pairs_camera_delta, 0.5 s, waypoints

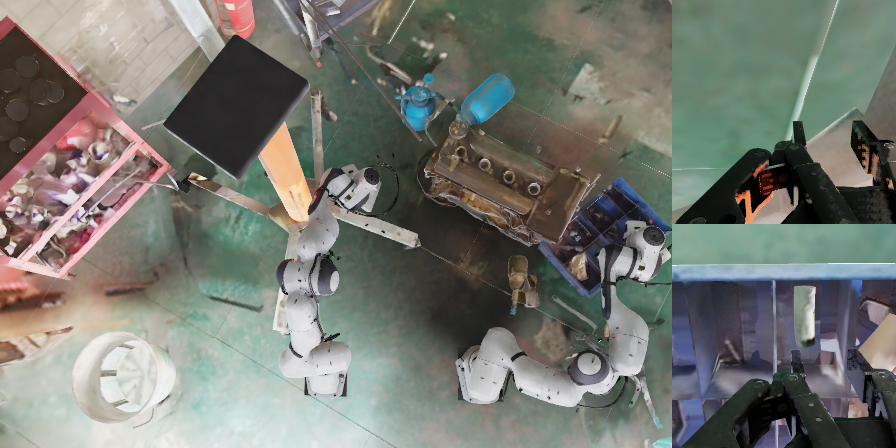R 1057 114 2324, 10 22 97, -77 63 -7, 37. L 8 -112 2582, -36 19 91, -32 90 -31, 39. Camera 2567, -10 -22 -97

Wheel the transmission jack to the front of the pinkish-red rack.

R: position x=+0 y=+0 z=+0 rotation rx=+0.0 ry=+0.0 rz=+0.1 grip=-1 | L: position x=-14 y=+43 z=-5 rotation rx=-1.3 ry=-0.3 rz=+0.9 grip=+1
